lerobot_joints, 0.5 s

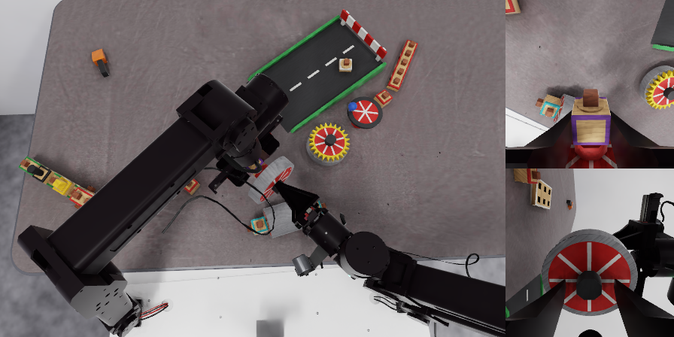R joints 63 65 15 46 21 -98, 214 -31 178, 75 66 -9, -4 18 98, 49. L joints -45 108 107 -79 4 -87, 267 19 173, 4 -18 -98, 67 -72 16, 31. Camera 76 32 765, 30 -1 -95, -5 -100 0
{"right_j1.pos": 63.0, "right_j2.pos": 65.4, "right_j3.pos": 14.8, "right_j4.pos": 45.7, "right_j5.pos": 21.0, "right_j6.pos": -98.2, "right_grip.pos": 54, "left_j1.pos": -45.1, "left_j2.pos": 108.4, "left_j3.pos": 107.2, "left_j4.pos": -79.3, "left_j5.pos": 4.5, "left_j6.pos": -87.5, "left_grip.pos": 34}

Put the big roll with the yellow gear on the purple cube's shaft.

{"right_j1.pos": 66.6, "right_j2.pos": 54.2, "right_j3.pos": 12.5, "right_j4.pos": 36.2, "right_j5.pos": 24.7, "right_j6.pos": -97.7, "right_grip.pos": 53, "left_j1.pos": -42.3, "left_j2.pos": 104.0, "left_j3.pos": 102.1, "left_j4.pos": -75.1, "left_j5.pos": 3.7, "left_j6.pos": -79.2, "left_grip.pos": 0}
